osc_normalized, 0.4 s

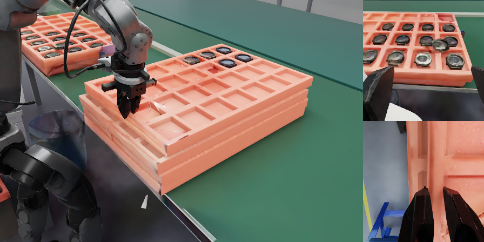R 38 -402 114, 7 20 -98, 95 -31 0, 14. L 164 216 164, 93 -24 -27, -25 -97 -1, 80. Camera -396 -799 460, 72 44 -53, 53 -85 1

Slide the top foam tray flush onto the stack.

[-0.038, 0.003, 0.000, 0.000, 0.000, 0.000, 0.96, 0.000, 0.000, 0.000, 0.000, 0.000, 0.000, -1.00]
